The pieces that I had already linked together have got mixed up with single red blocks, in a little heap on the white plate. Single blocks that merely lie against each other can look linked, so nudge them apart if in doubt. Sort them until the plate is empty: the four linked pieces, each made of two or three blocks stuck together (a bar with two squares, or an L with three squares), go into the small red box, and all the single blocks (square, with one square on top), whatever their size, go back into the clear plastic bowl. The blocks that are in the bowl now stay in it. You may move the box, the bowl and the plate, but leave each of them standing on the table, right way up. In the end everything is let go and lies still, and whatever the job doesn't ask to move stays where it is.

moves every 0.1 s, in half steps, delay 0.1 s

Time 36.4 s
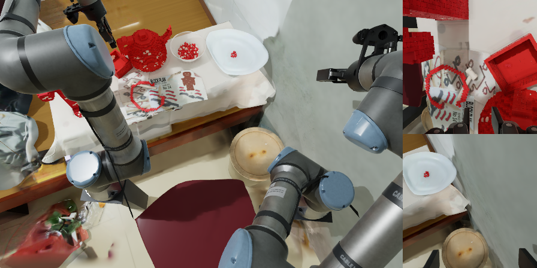C569 R596654352504587550600500492087 L418712428523593471475534591028

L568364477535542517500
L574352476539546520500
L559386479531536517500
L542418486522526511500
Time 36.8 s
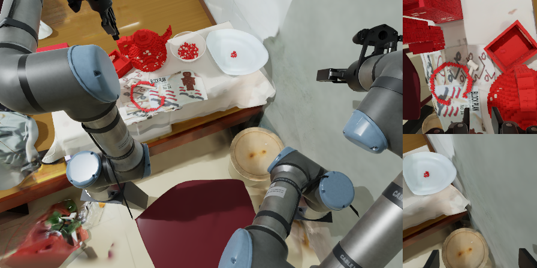C569 R596654352504587550600500492087 L426696426512598482489519598028

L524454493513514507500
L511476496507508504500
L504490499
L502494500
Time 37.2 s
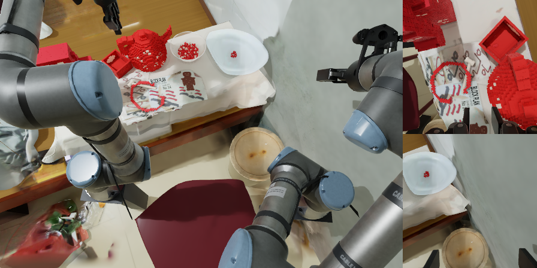C569 R596654352504587550600500492087 L429690425508599487495514599028

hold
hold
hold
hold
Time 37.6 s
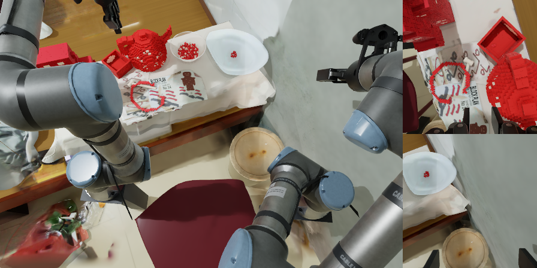C569 R596654352504587550600500492087 L429690425508599488495513599028

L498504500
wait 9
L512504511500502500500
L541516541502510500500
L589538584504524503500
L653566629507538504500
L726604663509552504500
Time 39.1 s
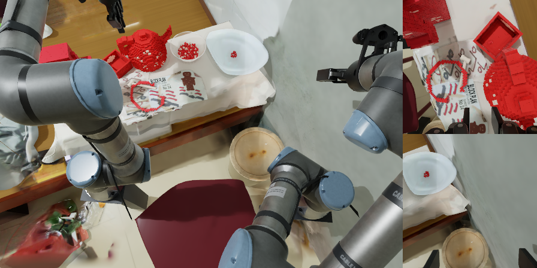C569 R596654352504587550600500492087 L435693431507599488501512599028

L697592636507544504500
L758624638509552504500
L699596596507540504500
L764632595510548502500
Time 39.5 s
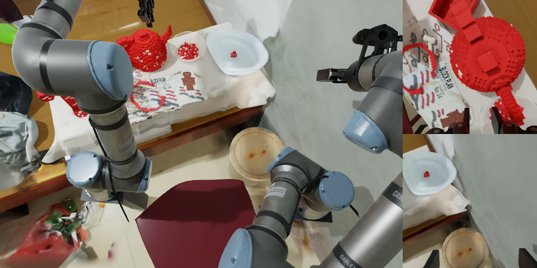C569 R596654352504587550600500492087 L461705449503599490521509597028

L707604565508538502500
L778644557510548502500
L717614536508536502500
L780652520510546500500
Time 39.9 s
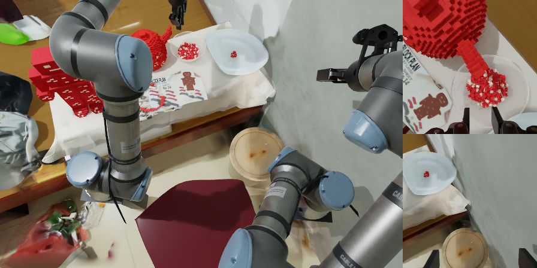C569 R596654352504587550600500492087 L490720457501600493538506592028

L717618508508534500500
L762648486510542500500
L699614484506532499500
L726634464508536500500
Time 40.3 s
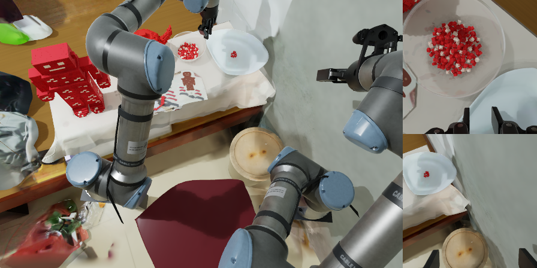C569 R596654352504587550600500492087 L519736458500600496552503585028

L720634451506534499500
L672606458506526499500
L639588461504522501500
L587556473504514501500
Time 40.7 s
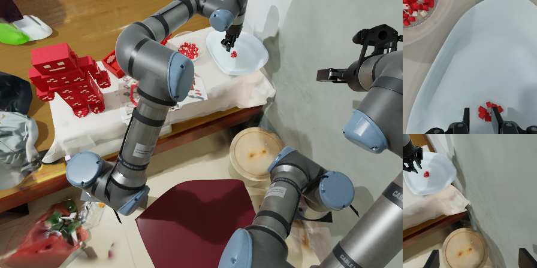C569 R596654352504587550600500492087 L542751453500600499562501578028

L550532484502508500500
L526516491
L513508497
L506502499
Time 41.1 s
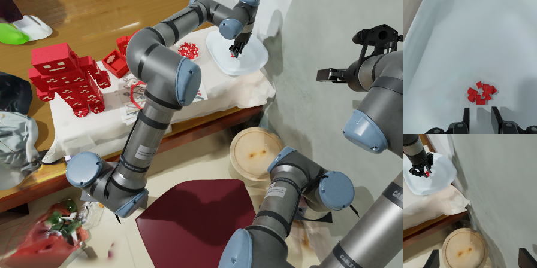C569 R596654352504587550600500492087 L548755451500600499565500576028

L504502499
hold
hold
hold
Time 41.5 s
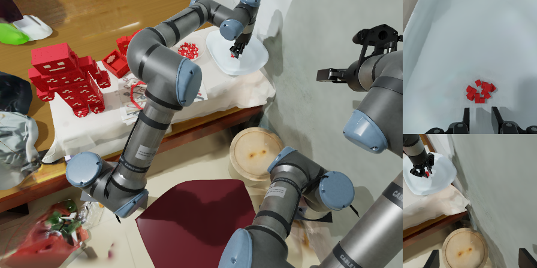C569 R596654352504587550600500492087 L548755450500600500565500576028

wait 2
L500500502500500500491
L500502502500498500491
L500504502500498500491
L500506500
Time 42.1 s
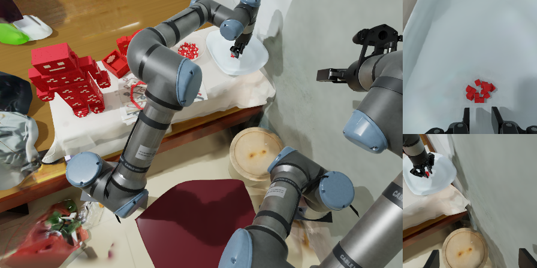C569 R596654352504587550600500492087 L549755451500600500565500576024

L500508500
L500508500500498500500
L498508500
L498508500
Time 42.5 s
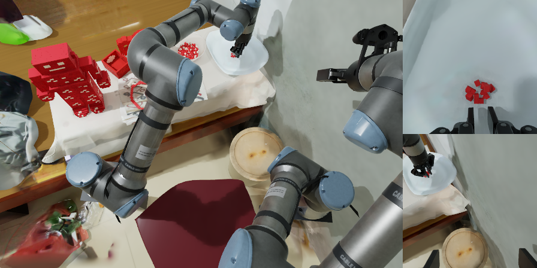C569 R596654352504587550600500492087 L549755451500600500564500577019

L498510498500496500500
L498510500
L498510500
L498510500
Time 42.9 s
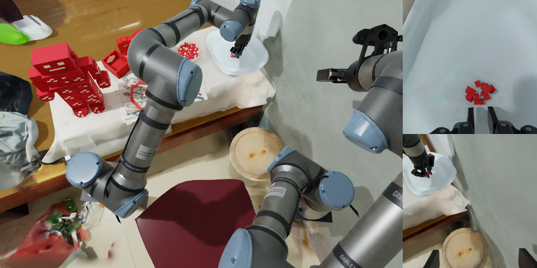C569 R596654352504587550600500492087 L549756451500600500563500577019

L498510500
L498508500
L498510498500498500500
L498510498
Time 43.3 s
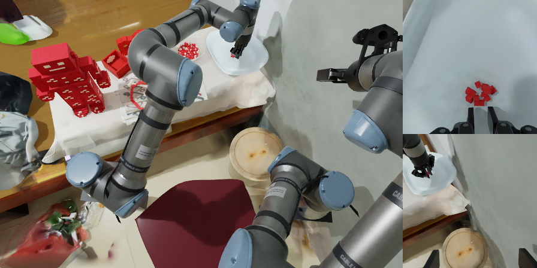C569 R596654352504587550600500492087 L549757451500600500563500578019

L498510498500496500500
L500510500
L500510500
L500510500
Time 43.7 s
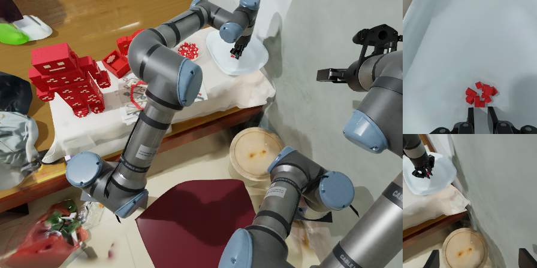C569 R596654352504587550600500492087 L549758451500600500562500579019

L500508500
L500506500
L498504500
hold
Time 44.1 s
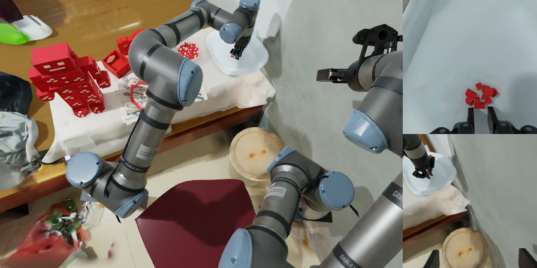C569 R596654352504587550600500492087 L549759451500600500561500579019

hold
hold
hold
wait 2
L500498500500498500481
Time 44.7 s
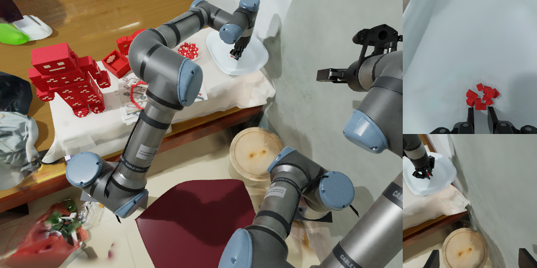C569 R596654352504587550600500492087 L548759451500600500561500579019

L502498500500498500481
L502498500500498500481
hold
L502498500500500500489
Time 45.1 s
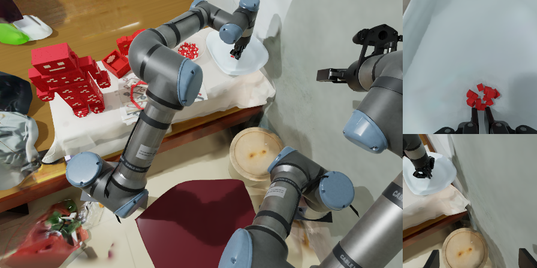C569 R596654352504587550600500492087 L548759451500600500561500579011

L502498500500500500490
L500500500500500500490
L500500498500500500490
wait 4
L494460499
